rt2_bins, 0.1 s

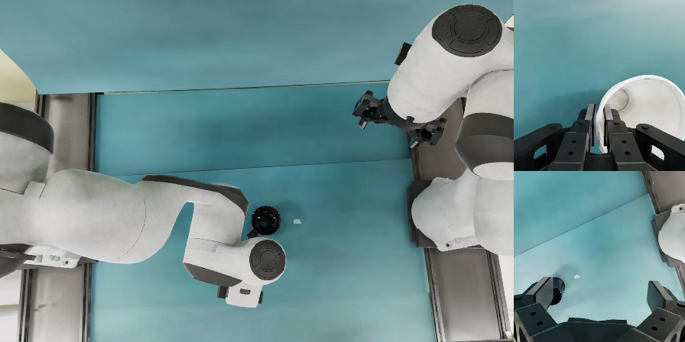R 100 -244 399, -2 -1 -100, -43 -90 2, 85. L -105 63 63, 3 24 -97, 18 95 24, 8. Camera -157 6 1180, 24 -1 -97, -4 -100 0

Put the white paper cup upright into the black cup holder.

0 128 128 128 128 128 128 0 128 129 129 132 127 128 231
